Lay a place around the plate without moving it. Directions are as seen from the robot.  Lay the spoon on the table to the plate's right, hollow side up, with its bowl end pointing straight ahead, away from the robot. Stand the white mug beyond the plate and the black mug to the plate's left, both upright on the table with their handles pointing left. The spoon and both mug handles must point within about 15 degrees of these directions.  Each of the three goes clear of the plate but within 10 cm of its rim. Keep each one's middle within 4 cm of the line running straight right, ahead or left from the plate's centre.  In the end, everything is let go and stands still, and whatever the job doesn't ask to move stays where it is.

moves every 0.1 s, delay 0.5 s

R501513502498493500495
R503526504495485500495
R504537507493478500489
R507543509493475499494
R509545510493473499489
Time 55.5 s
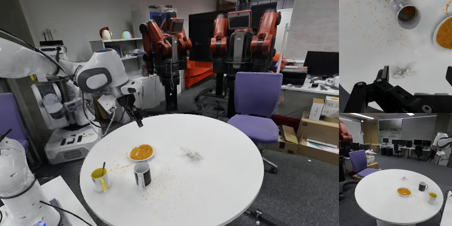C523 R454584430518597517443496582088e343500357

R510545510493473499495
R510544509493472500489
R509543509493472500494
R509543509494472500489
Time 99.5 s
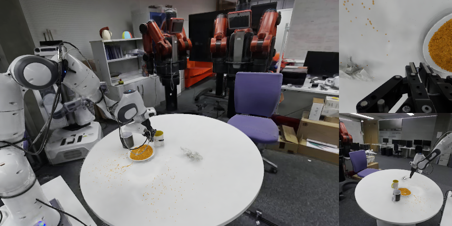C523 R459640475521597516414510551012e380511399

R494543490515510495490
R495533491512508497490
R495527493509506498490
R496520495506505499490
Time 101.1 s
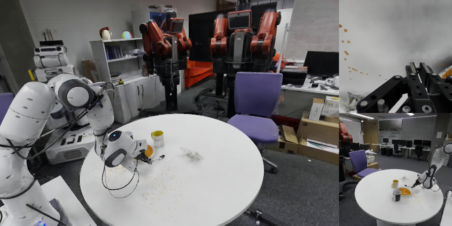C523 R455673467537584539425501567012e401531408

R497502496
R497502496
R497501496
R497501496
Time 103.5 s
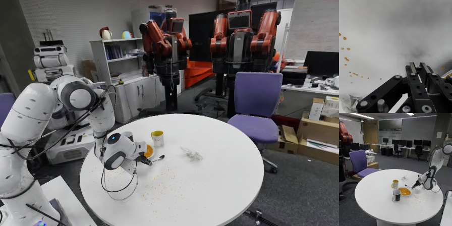C523 R454675466538583540427500568016e403533409

hold
hold
hold
hold
R499483499
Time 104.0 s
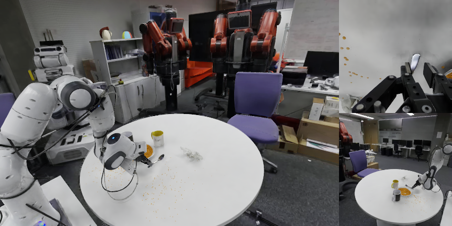C523 R454674467538583541427500568026e403533409

R500465499
R500443499500500500536
R499426498500500500536
R497417496500500500540
R496414493500500500540
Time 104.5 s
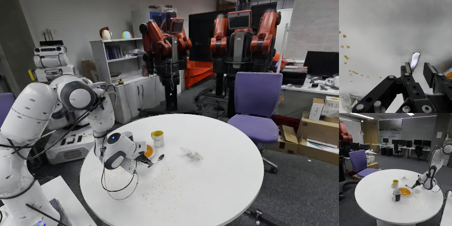C523 R454674467538583541427500568026e402532408

R496438491499500500540
R496463490499500500530
R497486492499500500520
R498500495500500501510
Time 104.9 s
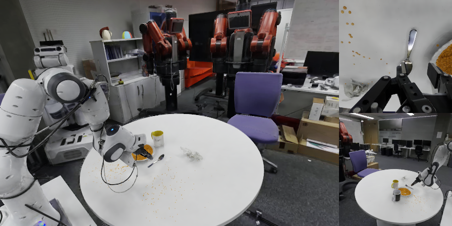C523 R455660468538583541427500568043e395523403

R500505498
R502504500
R504503501
R503502503
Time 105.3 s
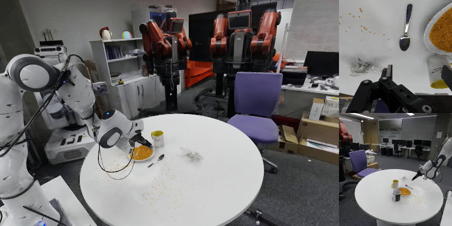C523 R455641467538583541427500568082e383510393

R502502503
R502502504
R503501504
R503500503
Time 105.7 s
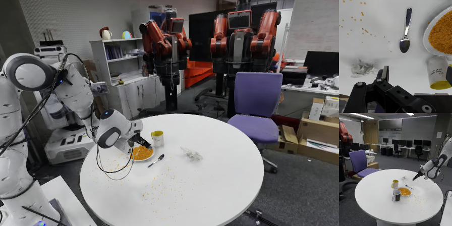C523 R454641466538583540427500568088e382509392

R503500502
R502499501
hold
hold
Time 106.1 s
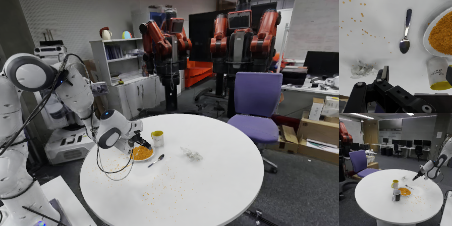C523 R453642466537584540427500568088e382509392

hold
hold
hold
hold
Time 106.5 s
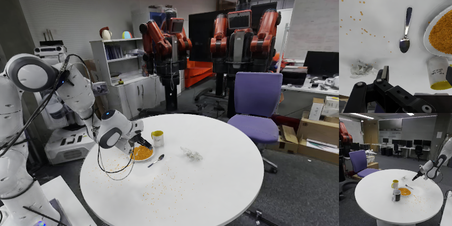C523 R454642467537583541427500568088e383510392

hold
hold
hold
hold
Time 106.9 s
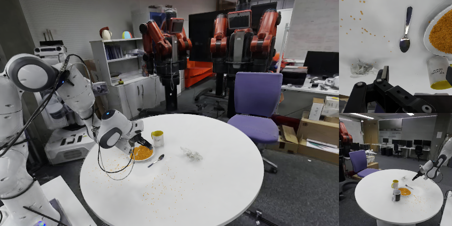C523 R454642467537583541427500568088e383510392

hold
hold
hold
hold
